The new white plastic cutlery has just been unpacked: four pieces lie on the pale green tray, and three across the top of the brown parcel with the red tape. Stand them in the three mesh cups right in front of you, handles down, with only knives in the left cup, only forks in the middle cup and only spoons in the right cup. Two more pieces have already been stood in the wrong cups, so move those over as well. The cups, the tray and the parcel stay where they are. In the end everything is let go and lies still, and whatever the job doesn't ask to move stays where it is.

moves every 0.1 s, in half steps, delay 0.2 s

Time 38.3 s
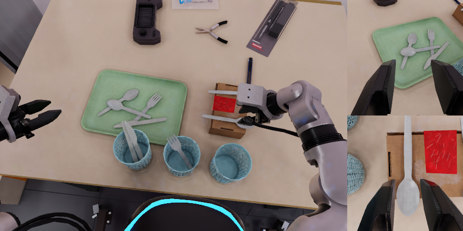C567 R546643308453588508521502598028e568596259 L432623307559548564578485439040e424609238

R496498500
hold
hold
hold
hold
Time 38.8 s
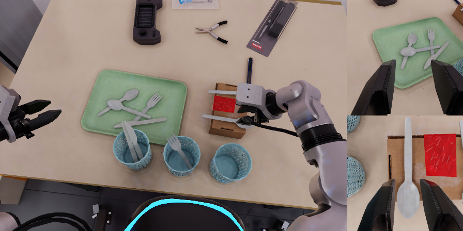C567 R545643308452587508520502598028e568597259 L432623307559548564578485439040e424609238

R496522504
R495544507
R494554505500502500500
R500548504
R500534502
R502524502
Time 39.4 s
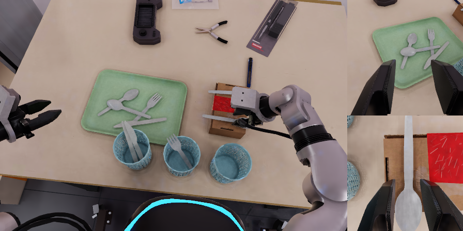C567 R543649309451587508520503598028e567599260 L432623307559548564578485439040e424609238

R506512501
R506510499
R506510497
R506510495
R506510495498502498472
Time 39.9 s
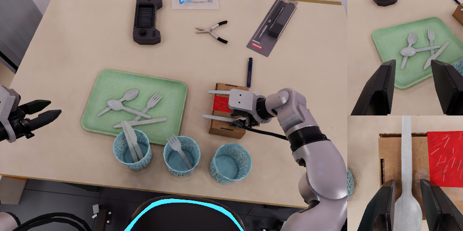C567 R543652310451587509521502598028e566601261 L432623307559548564578485439040e424609238

R504508496498502498472
R503508494496500498485
R505508493496500498489
R504506496498500498489
R502506496498500498489
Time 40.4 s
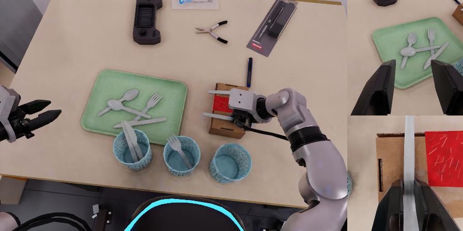C567 R543652310451587510521501598013e566601260 L432623307559548564578485439040e424609238

R506488495
R510468495
R510448495
R505428506
R499442510506498503490
R495464509506498503490
R493478511506500503490
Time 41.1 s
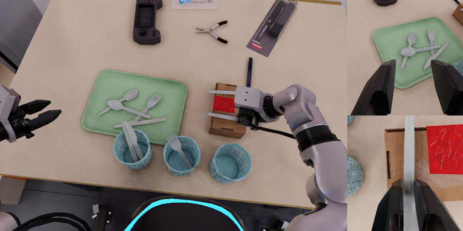C567 R546646308453588507522504597013e567598259 L432623307559548564578485439040e424609238

R493480513508500501490
R491480513508498501490
R491480513508498503490
R493484509506498503490
R497488506
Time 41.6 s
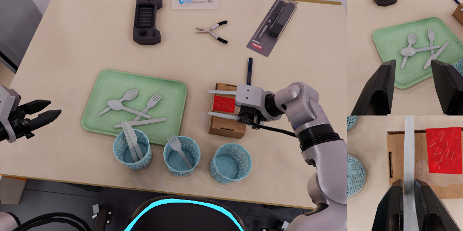C567 R545645308453588507522505597013e568597259 L432623307559548564578485439040e424609238

R498494504
R500496502
hold
hold
R495488494501498490490
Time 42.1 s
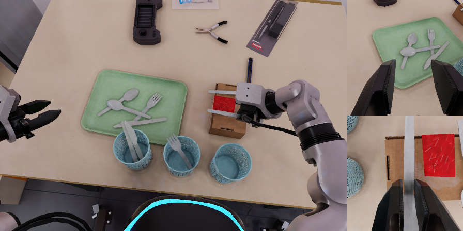C567 R545643309452587508521502598013e567596259 L432623307559548564578485439040e424609238

R491476487500496478490
R487466475500494464490
R488468465499496456490
R493466456503494453490
R499466450505494451490
R506466445507492453490
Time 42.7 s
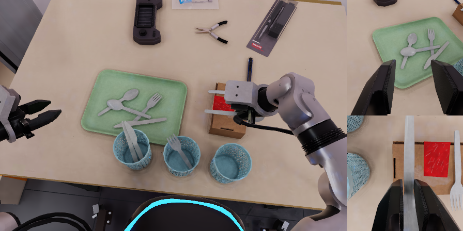C567 R541634306469595510517495598013e567588258 L432623307559548564578485439040e424609238

R510466443507492453490
R518466440507490455490
R522464439509488455490
R528468437509486455490
R529470435509484455490
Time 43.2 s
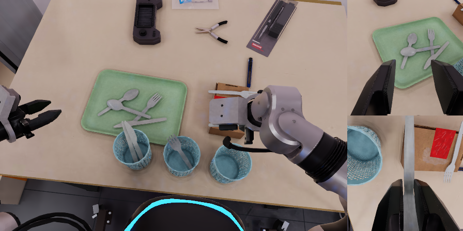C567 R541623295500598517504483598013e567577252 L432623307559548564578485439040e424609238

R530486437505482455490
R530496443502482458490
R522524458494480458490e481474492
R515540470488478461490e469478511
R504568481478476464490
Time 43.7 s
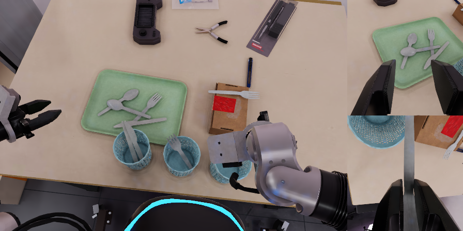C567 R546616282527592527482477596013e566569246 L432623307559548564578485439040e424609238

R497582490475478468490
R496560496482486480490
R494558501488488485490
R492566501489486487490
R490572499486484483490
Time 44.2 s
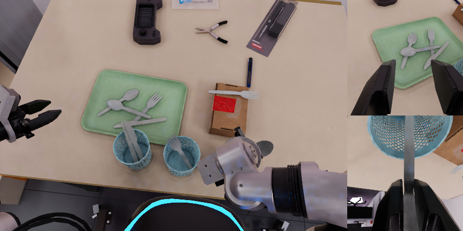C567 R544628279542588523461495592013e557569254 L432623307559548564578485439040e424609238

R492560501493486487490
R494556503495488488490
R500538502497494494490
R504518502
R508504501e496498500
